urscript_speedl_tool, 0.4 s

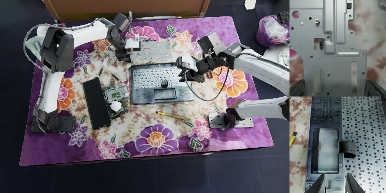R 157 721 387, -66 75 -5, -6 1 100, 23. L -87 839 585, 39 92 2, 4 0 -100, 65. Camera 853, 0 92 38, 100 1 0

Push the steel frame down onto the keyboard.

speedl(in_tool([0.000, 0.000, 0.000, 0.00, 0.00, 0.00]), a=5) # right
rq_move(197) # right
speedl(in_tool([0.031, 0.000, -0.072, -0.01, -0.01, 0.00]), a=5) # left
rq_move(192) # left
